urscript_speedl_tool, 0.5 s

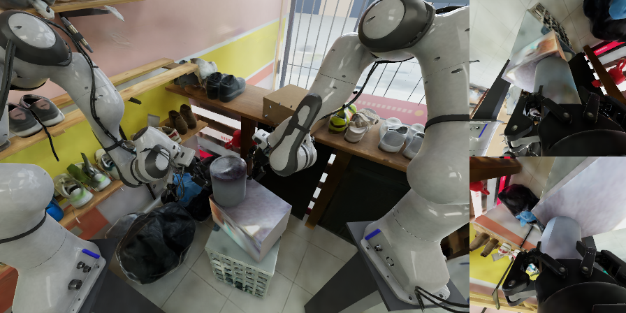R 41 670 617, -50 85 15, 11 24 -96, 88. L -132 671 581, 54 82 15, -28 1 96, 88. Camera 624, -2 69 73, 100 2 0

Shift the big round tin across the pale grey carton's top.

speedl(in_tool([-0.026, 0.004, 0.012, -0.01, 0.03, 0.00]), a=5) # right
rq_move(0) # right
speedl(in_tool([-0.024, -0.002, 0.018, 0.00, 0.00, 0.00]), a=5) # left
rq_move(0) # left
